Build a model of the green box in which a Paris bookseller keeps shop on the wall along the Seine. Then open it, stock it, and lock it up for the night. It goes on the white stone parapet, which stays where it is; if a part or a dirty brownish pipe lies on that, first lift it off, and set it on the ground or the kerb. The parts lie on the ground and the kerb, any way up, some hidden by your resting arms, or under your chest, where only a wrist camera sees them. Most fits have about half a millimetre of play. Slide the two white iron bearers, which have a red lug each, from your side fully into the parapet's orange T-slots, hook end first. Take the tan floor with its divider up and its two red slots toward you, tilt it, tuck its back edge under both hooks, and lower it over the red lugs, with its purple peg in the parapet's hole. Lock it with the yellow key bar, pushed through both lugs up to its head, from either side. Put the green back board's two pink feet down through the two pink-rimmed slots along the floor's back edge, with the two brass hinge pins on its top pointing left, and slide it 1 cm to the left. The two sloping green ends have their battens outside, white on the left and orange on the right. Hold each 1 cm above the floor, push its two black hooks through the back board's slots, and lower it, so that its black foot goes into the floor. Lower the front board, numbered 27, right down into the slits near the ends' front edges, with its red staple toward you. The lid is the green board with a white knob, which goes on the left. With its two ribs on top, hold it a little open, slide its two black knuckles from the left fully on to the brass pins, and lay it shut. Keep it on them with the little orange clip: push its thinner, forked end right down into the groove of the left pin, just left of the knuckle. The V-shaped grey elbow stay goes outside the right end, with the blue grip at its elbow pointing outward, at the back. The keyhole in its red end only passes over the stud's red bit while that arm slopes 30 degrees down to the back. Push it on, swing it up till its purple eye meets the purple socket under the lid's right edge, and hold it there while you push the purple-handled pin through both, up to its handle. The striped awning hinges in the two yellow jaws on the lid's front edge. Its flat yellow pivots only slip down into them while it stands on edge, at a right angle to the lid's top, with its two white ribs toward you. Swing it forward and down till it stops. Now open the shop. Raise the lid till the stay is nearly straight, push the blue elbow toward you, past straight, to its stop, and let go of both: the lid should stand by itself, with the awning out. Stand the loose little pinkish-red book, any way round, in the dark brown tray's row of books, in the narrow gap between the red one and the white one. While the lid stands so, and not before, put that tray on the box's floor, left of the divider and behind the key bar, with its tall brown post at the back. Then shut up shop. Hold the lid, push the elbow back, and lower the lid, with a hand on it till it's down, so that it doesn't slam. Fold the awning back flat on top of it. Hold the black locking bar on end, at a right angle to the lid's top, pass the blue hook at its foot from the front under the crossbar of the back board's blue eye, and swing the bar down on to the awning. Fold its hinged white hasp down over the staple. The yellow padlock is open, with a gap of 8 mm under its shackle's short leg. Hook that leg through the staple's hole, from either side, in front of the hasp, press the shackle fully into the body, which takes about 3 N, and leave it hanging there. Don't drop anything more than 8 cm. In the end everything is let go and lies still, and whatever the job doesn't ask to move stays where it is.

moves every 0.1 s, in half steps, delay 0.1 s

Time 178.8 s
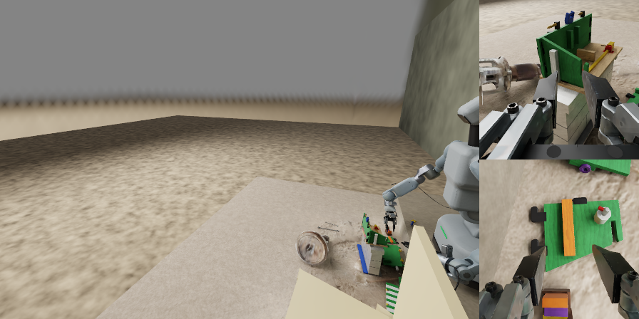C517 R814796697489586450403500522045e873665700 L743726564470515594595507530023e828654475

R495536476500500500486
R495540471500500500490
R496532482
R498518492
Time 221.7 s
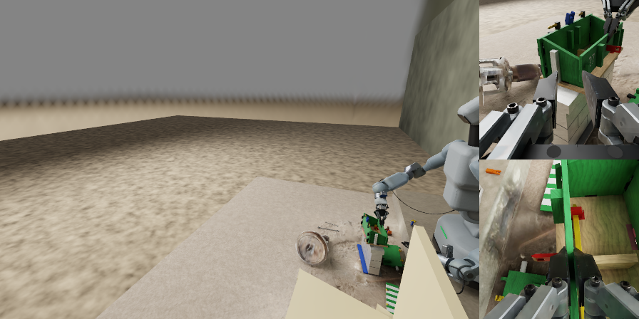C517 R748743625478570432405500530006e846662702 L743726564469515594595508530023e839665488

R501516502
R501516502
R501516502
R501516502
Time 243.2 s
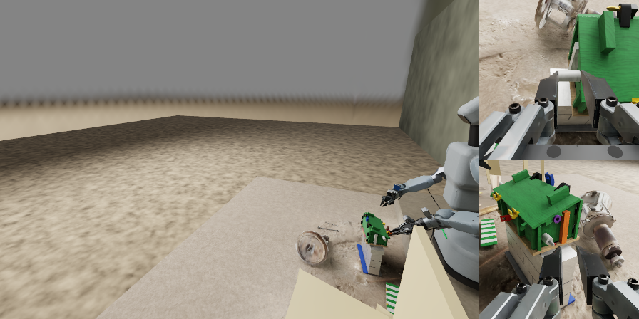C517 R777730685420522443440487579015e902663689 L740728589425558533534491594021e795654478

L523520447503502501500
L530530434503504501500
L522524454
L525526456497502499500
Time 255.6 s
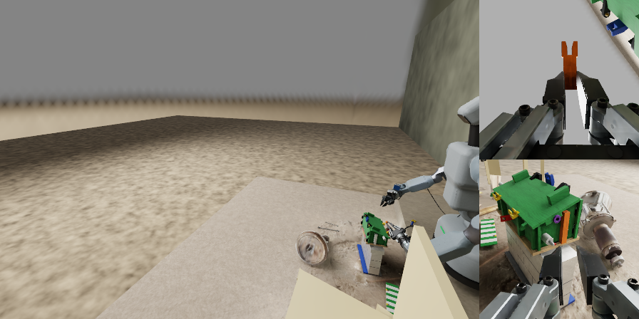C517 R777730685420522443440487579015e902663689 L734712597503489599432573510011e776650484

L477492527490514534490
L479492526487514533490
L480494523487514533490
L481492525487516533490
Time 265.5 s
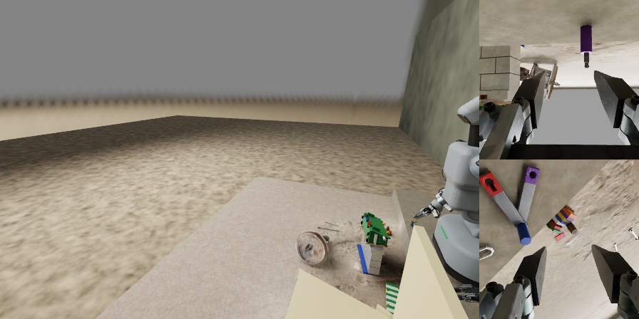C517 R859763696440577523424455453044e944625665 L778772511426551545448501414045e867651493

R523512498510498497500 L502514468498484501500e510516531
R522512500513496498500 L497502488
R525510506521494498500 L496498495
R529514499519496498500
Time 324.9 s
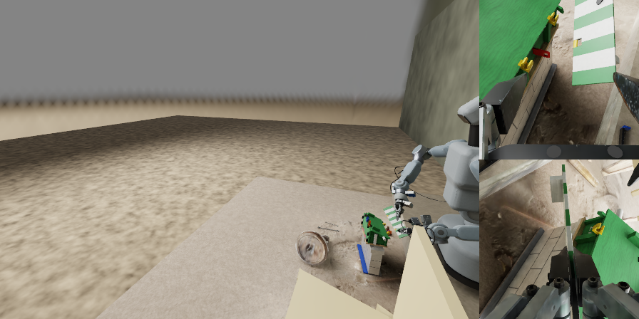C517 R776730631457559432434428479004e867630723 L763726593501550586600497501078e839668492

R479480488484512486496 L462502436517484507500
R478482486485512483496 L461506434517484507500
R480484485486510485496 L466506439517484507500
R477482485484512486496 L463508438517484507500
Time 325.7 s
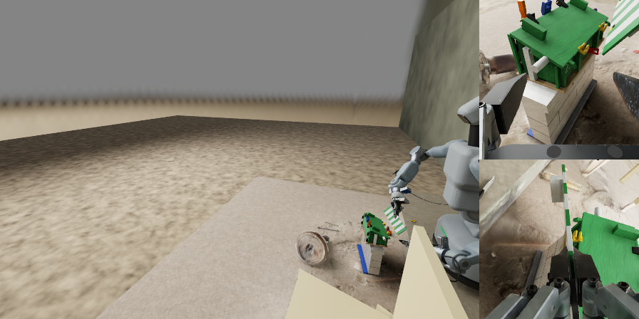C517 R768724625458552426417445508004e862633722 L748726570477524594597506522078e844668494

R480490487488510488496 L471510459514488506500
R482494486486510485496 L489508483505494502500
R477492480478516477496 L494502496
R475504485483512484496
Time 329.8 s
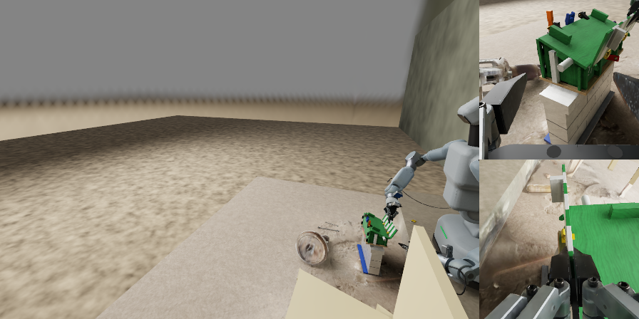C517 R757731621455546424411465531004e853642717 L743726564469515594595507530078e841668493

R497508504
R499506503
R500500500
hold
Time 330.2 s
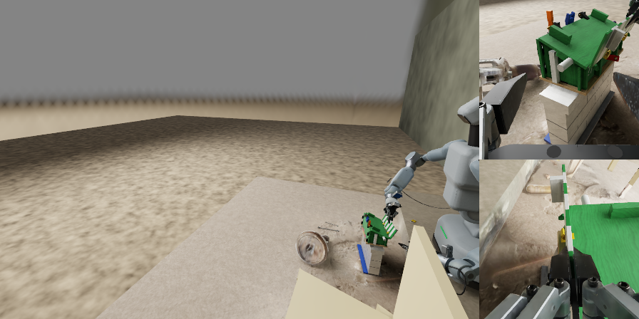C517 R757731621455546423411465531004e852643717 L743726564469515594595507530078e841668493

hold
hold
hold
R504502500505500515496
R509506500510500529496
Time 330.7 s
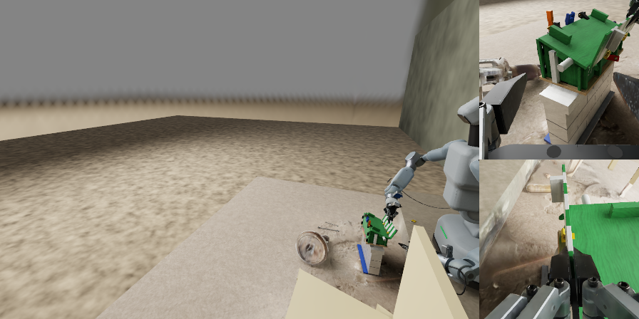C517 R757732621453546424413460529004e853643717 L743726564469515594595507530078e841668493

R510506497504500518496
R510506497506500517496
R510506497509500527496
R512510497509502531496
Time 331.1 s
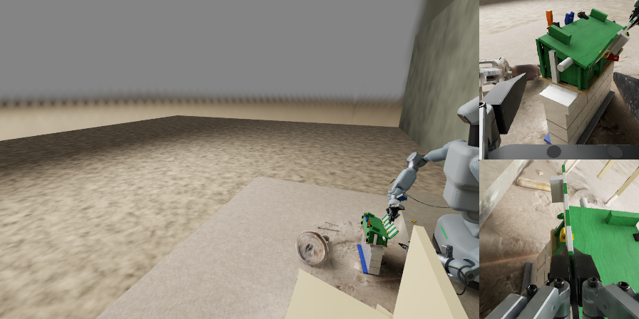C517 R758732621447542426420446527004e856644716 L743726564469515594595507530078e841668493

R512512497510502531496
R512512497510502531496
R512512497510500531496
R510514497510500531496
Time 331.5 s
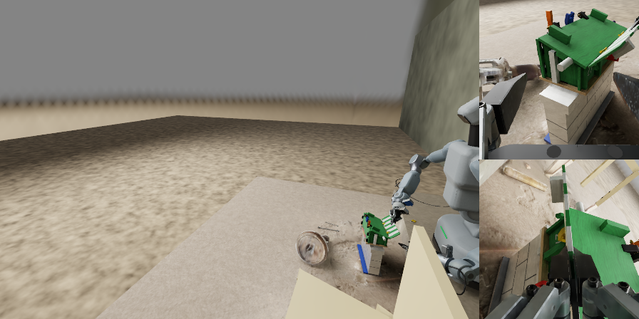C517 R760733620437533430436426522004e860648715 L743726564469515594595507530078e841668493

R510514497510500533496
R508516498510502533496
R508518498510502531496
R506516499510500531496
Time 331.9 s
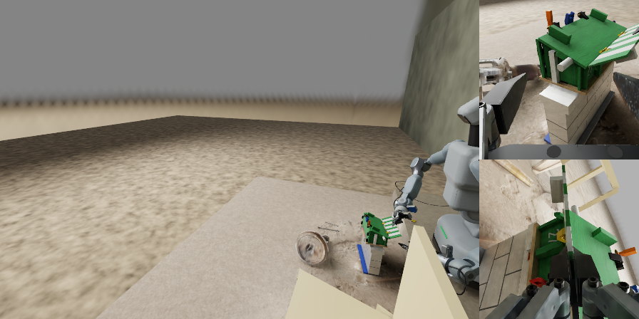C517 R762735620430522432457411515004e861653711 L743726564469515594595507530078e841668493

R504516500510500531496
R504518500511502532496
R502518499511502532496
R501522502511502532495
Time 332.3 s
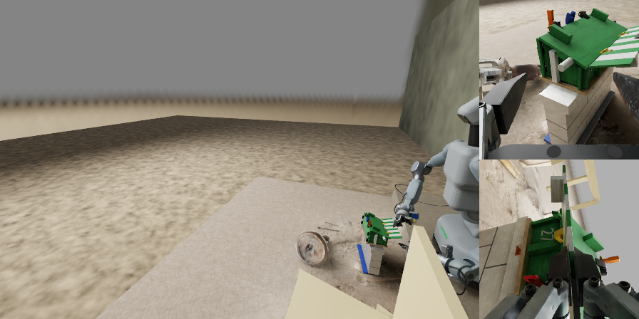C517 R763737619426510433480402508006e861659707 L743726564469515594595507530078e841668493

R501526502513500531493
R501532502514502529492
R501536502514502529490
R501522502511500532500
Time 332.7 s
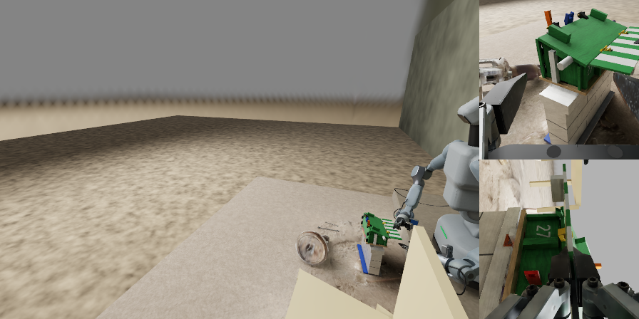C517 R763740619425497434504400499004e858666700 L743726564469515594595507530078e841668493

R495522504513500531500
R495520504513502531500
R495520504511502532496
R497516504506500517496
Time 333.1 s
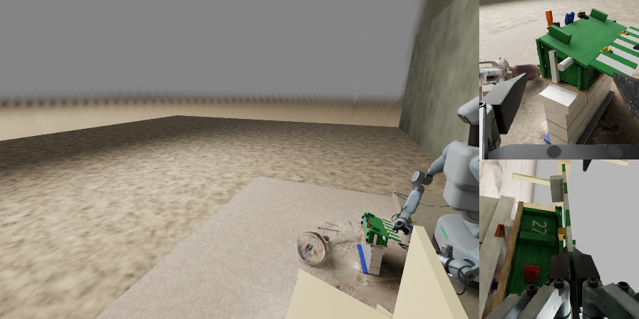C517 R763742619428484433529405492004e854673691 L743726564469515594595507530078e841668493

R497512504
hold
hold
hold
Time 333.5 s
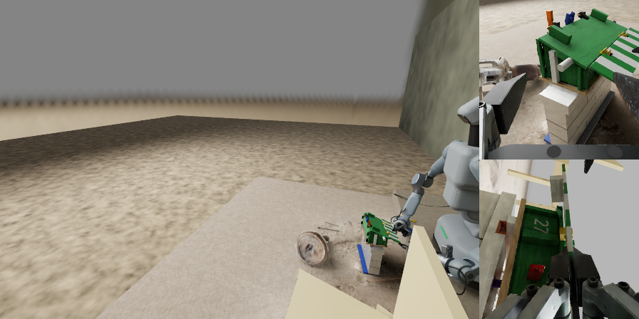C517 R762744619428482433533406490004e852676687 L743726564469515594595507530078e841668493

R500500500500500500540
R498500501500500500540
R498500501500500500540
R500500500500500500539
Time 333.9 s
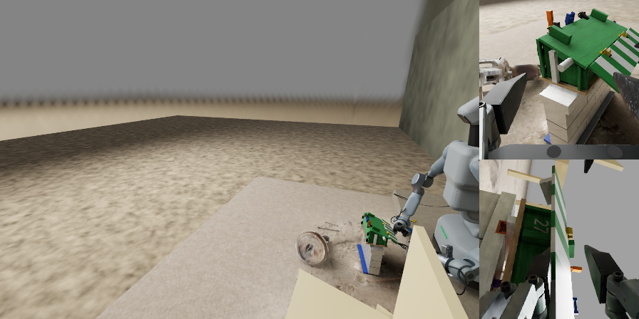C517 R762744619428482433533406490037e852676687 L743726564469515594595507530078e841668493

R500500500500500500526
R500500500500500500514
hold
hold
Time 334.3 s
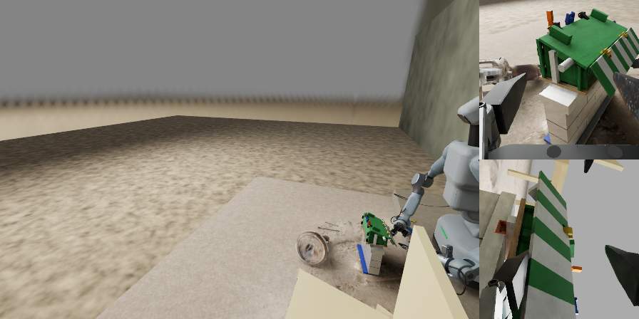C517 R762744619428482433533406490068e852676687 L743726564469515594595507530078e841668493

hold
R511504504500500500460 L498504505484496503460
R521506507500500500460 L495510512470492506460
R529510508500500500466 L495500518467492510467
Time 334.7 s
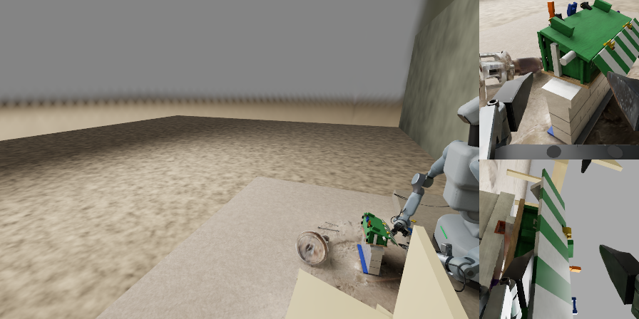C517 R763744620428482433533406490049e852676687 L742728564467522592594511532058e844667493

R530512507502500499484 L494498521468492511486
R532510507502500499494 L495500522468494516495
R535508508 L495500522469496519500
R545500514 L495500522473498522500
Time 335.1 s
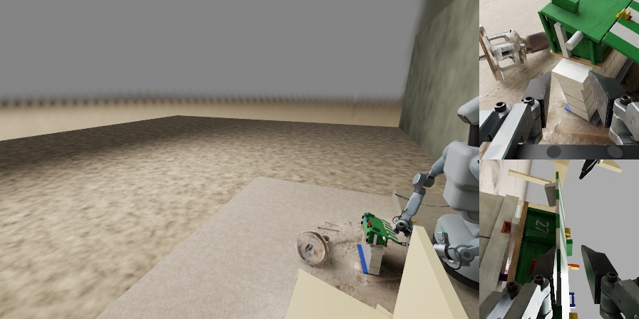C517 R769745622428482433534406489024e857675689 L741731568458543580590531531035e853664496

R555496522e547490519 L497504526474498524500
R551476531497502486500e564462553 L496506524476500525500e515486495
R535456536493506472500 L499504525479502526500e505482482
R520454519491502482500 L505506515486504516500
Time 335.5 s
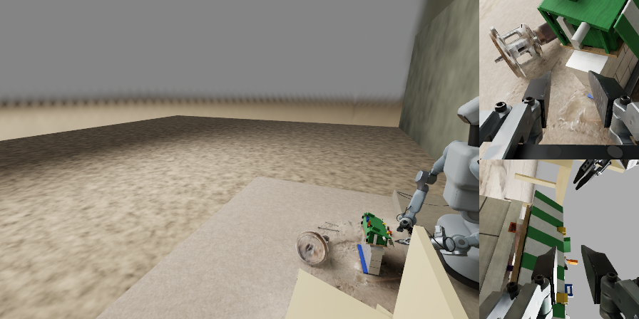C517 R778744628426488434526404489024e865670695 L739732572449548572583550525035e857663498

R517450512490502480500 L505506520488506517500
R520448523491502469500 L494510516485506528500
R524440535490502465500 L498510523486508531500e494496492
R515436526488504466500 L499514521488510530500e486494480
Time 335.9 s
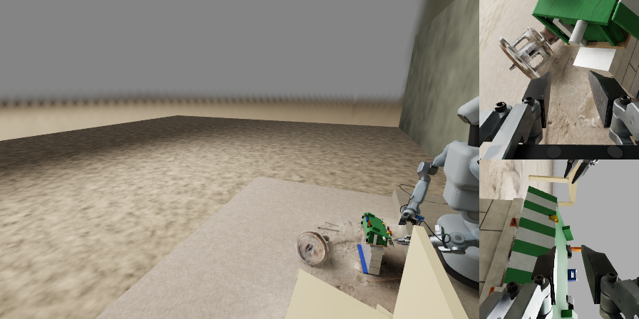C517 R782735634423500436506400494024e874655708 L738733575444546569573567515035e858662498

R508440521490504467500 L505520520488514530500
R506444522490502467500 L502520519491514531500
R500446522490502467500 L499518516494516529500e467506483
R495450522490504467500 L498518514496516529500e454506474
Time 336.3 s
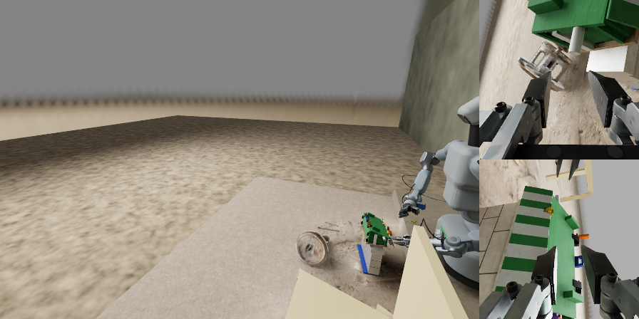C517 R784725641423516438479402501024e883638717 L738735579440536572555584503035e855663496

R489452523490504467500 L500520513497520530500
R486456522490502467500 L502520517501522529500
R480460523490504467500 L496522511500522527500
R478462524493504468500 L496520511502522526500e422512476
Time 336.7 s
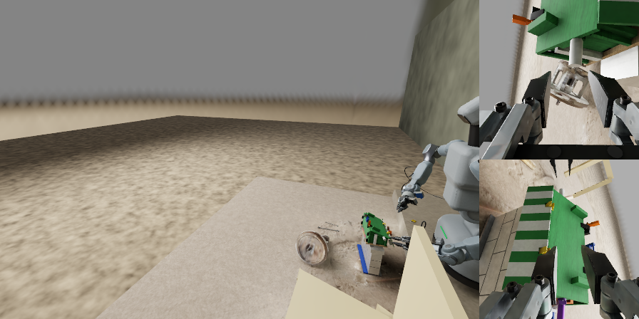C517 R782718646428532438454412509024e888625720 L738736583445523580534594496035e845665492

R476466523493502468500 L495520509505524524500e406510472
R472470525491502469500 L500524509505526524500
R470476526491502469500 L499520503502514513500
R469480528493504468500 L497516499e470496488
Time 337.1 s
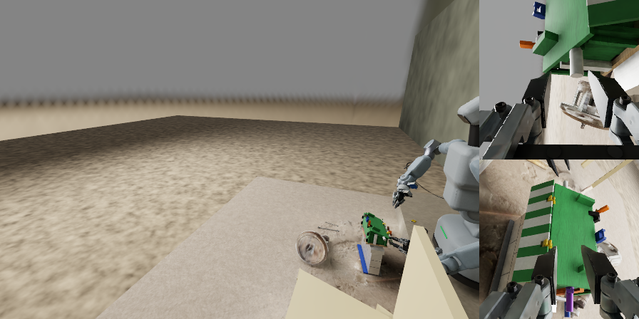C517 R778713651436545438433428516024e889619722 L737738585456510589515599496035e830668489

R466486530495504467500 L502506499e476490483
R464490531493502468500 L503506501
R461496534493504468500 L502504499
R459504540495504467500
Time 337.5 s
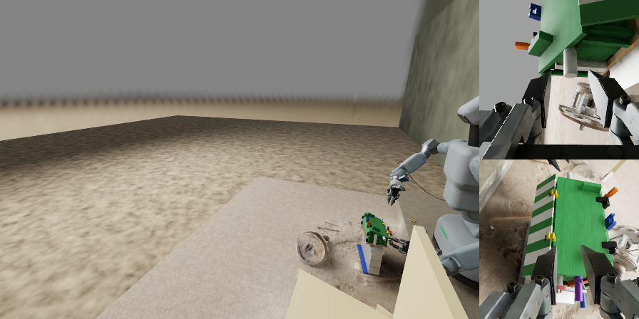C517 R773711656448557436417448521024e884619723 L737739585457510590515599496035e826667487

R458508538494504465500
R458512541494506465500 Le481492489
R459518544492504466500 Le480490485
R460524546492504466500 L503504501
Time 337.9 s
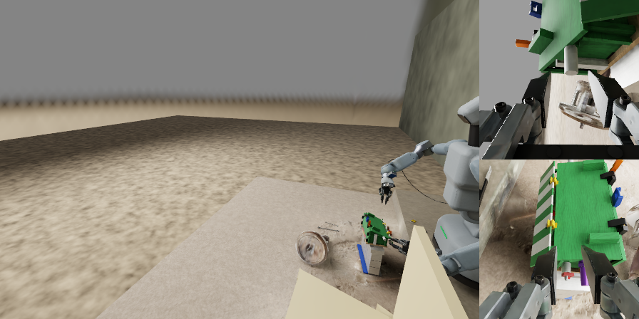C517 R766713663463564433407474526024e872623724 L737739585456510589515599496035e825666486

R458532551495506467500
R460534551494506465500
R465540551494506465500
R469540546495506471500
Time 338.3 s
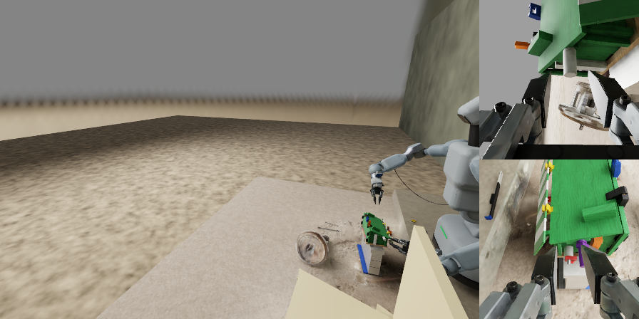C517 R759719670479568430404499529024e856628723 L737739585457511589515599496035e823665485

R479534539498506477500 Le485494492
R485530534498504483500 Le484492490
R488524526497502486500
R493522521498502487500
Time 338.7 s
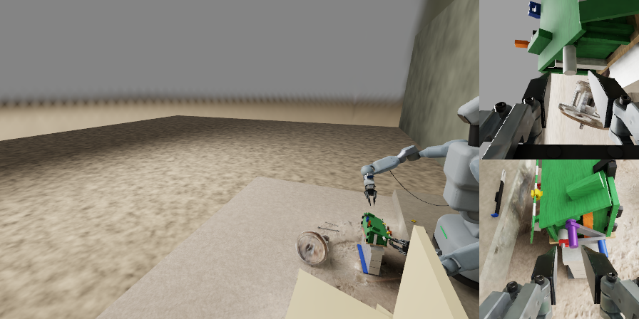C517 R755725677487568428406515530024e843632720 L737739585456511589515599496035e822665484

R493518517499502489500
R496514515498502492500
R495512513499502494500e472494493
R497514512499502494500e470492493
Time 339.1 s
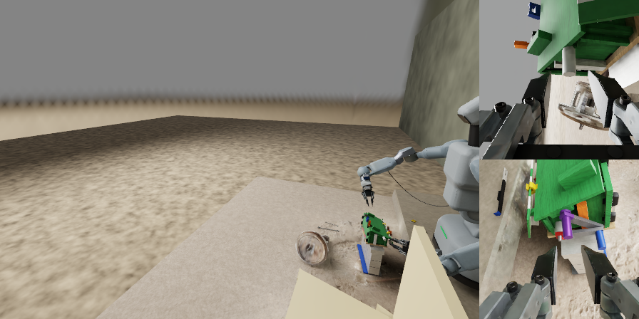C517 R753728679491568427407521531024e836634717 L737740585456511589515599496035e822665484

R497514512500500491500
R499512512501500493500
R497506508 Le490496494
R502502504 Le490496494
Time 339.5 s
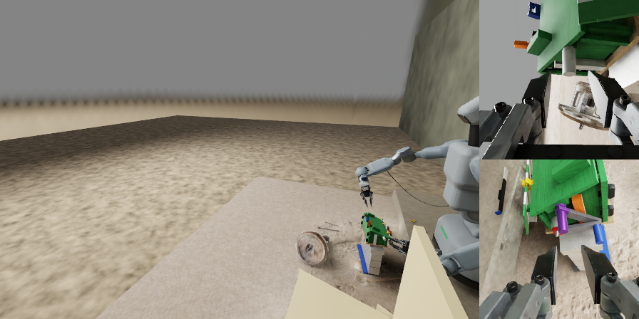C517 R752730681493568427408525531024e832633715 L737739585456511589515599496035e822664484

hold
hold
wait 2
L494502516
L489504528
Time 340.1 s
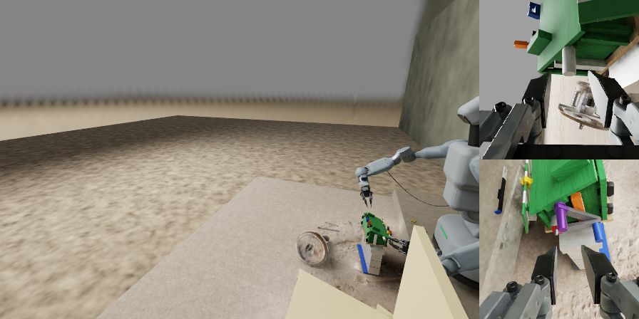C517 R752730681493568427408525532024e832633715 L737740585456511589515599495035e820664483

L488502530
L491504522
L494504516
L495504513
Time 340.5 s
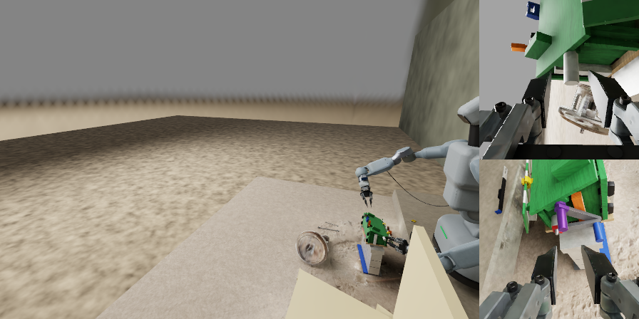C517 R752730681494568427408525532024e832633715 L735740590456510589515599496035e819667486

L495504513
L494504514
L496504515
L497502512
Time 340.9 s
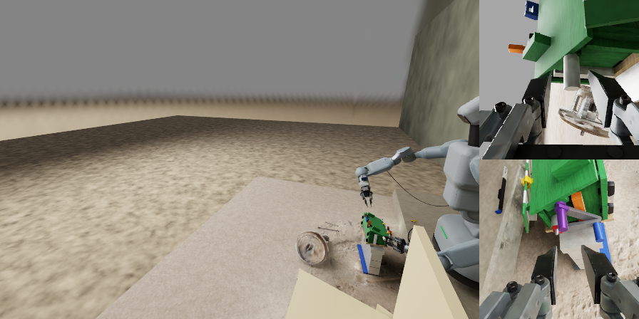C517 R752730681494568427408525532024e832633715 L733740593456510589515599496035e818668487

L499502507e489500501
Le490498498
hold
hold
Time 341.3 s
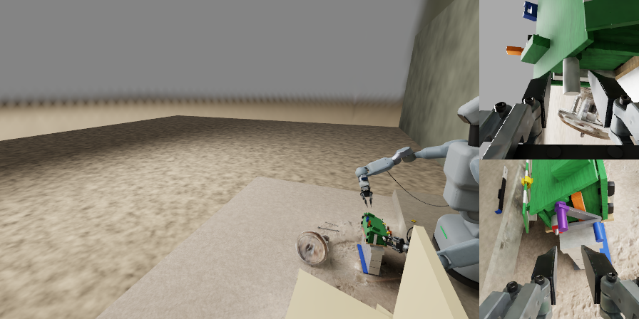C517 R752730681494568427408525532024e832633715 L733741594456511589515599496035e817668488

L500500500500502500466
L500500500500502500466
L500500500500500500478
L501500502500500500486
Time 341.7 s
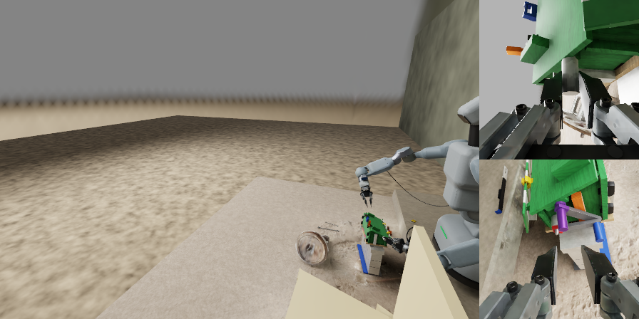C517 R752730681494568427408525532024e832633715 L733741594457511590515599496015e817668487

L501500502500500500486
L503500501500500500486
L503500501
L501500502
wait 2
L506490499496500487490
L510478497490500471490
L513466498489502468490
L513464498489502468490
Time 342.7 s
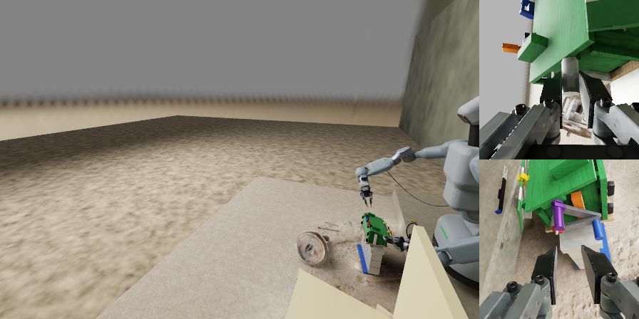C517 R752730681494568427408525532024e832633715 L734739594458521588529595491015e817664483

L511462499491502469490e479450457
L508462498491502469490e469450459
L503462501489502468490
L501462502490502469490
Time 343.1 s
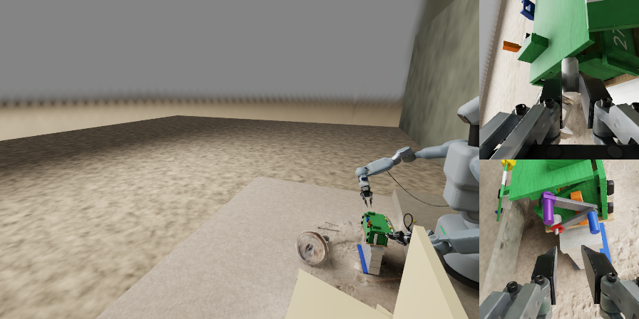C517 R752730681494568427408525532024e832633715 L736733593466538586552584484015e814655475

L499464503490502469490
L497464504490502469490
L493464504488502470490
L491464504490502469490
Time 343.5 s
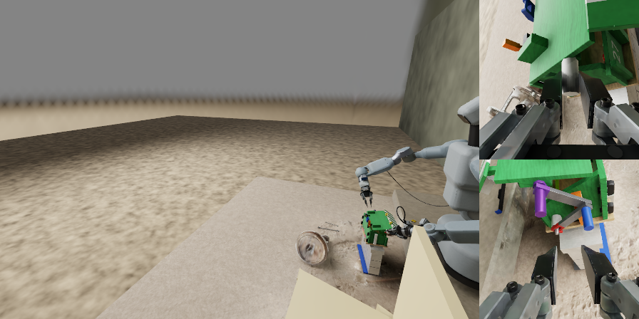C517 R752730681494568427408525532024e832633715 L736727593478552583571566478015e806648471

L489464505490502469490
L487466504490502469490
L483468506490502469490
L481468507490502469490
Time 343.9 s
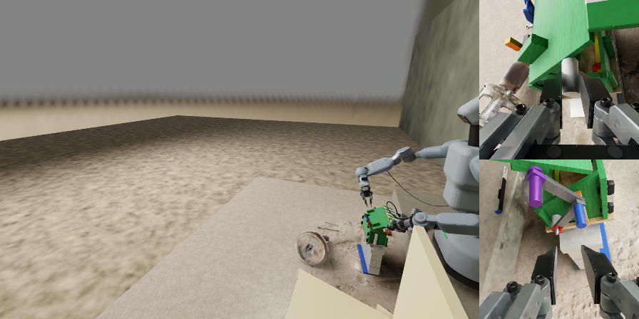C517 R752730681494568427408525532024e832633715 L734721593493562578585544473015e795645472

L478470506490500469490
L477472507490500469490
L482482504494502483490
L487492504
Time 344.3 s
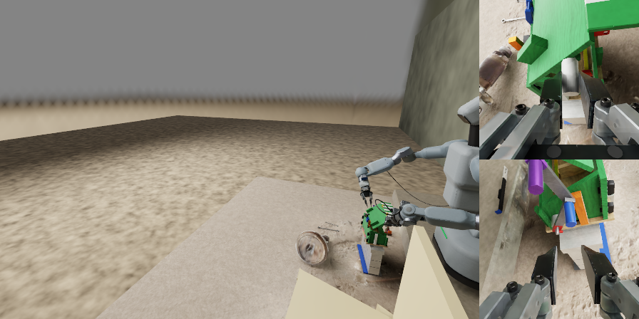C517 R752730681494568427408525532024e832633715 L732716594508568573593522469015e786647476

L494496501
L496496500
L496496500
L496496500
L496496500
L496496500
L496496502
R493510477 L496496502
R487516460 L496498502
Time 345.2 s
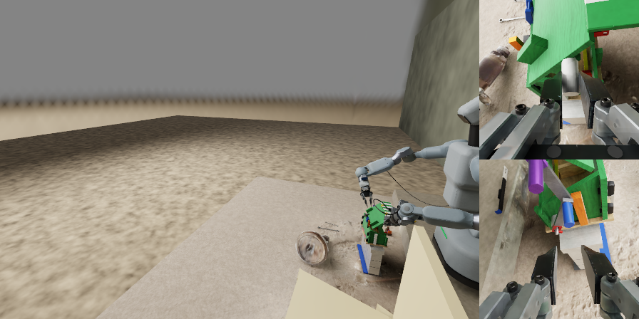C517 R752730681493568427409525532024e831634715 L731716594509568573593521469015e785647477

R490518452 L496498500
R492518461 L496496502
R498518472 L496496502
R501518479e495498498 L496498502
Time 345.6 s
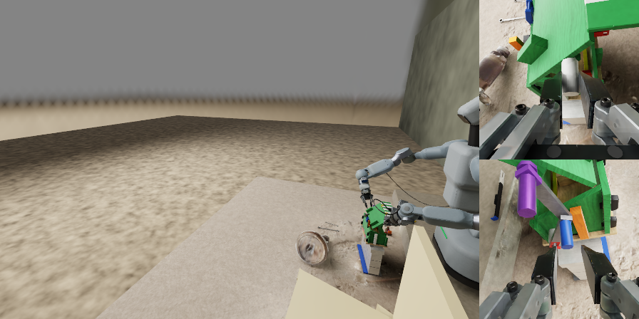C517 R749733673493568427408525532024e830635714 L731716594509568573593521469015e785647477

R502518486e496496500 L496498502
R501512493 L498496501
R497508495 L498498501
R496510493 L498498501
